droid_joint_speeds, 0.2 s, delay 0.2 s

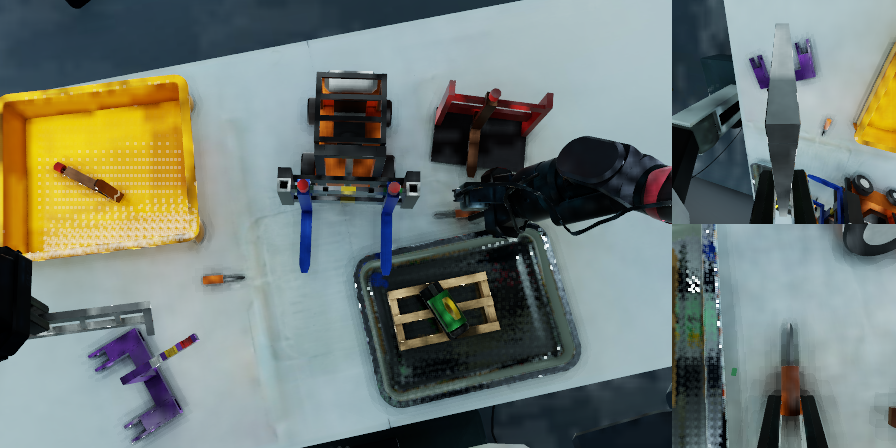R joints -71 -65 100 -68 21 -32 -24, 348 -264 19, 8 52 -85, 99 -15 0, 13. L joints -75 105 -53 -102 118 94 -26, 267 365 325, -28 -18 -94, 96 4 -29, 10. Camera 172 24 992, 20 -4 -98, -19 -98 0

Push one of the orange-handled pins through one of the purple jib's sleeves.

[-0.37, -0.50, 0.20, -0.64, 0.15, 0.04, 0.29, 1.00, 0.00, 0.00, 0.00, 0.00, 0.00, 0.00, 0.00, 1.00]
